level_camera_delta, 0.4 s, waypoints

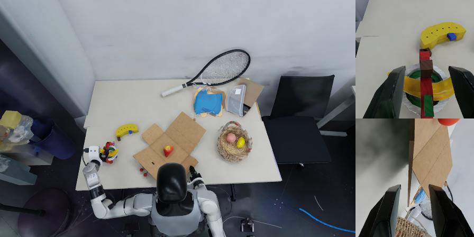R 74 1122 321, -25 43 87, -36 -87 33, 28. L -416 1011 399, 4 49 87, 100 0 -4, 44. Camera 1174, -1 86 50, 100 1 0

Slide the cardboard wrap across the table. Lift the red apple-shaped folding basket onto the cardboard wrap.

R497510511498500501472 L501521517498499499456
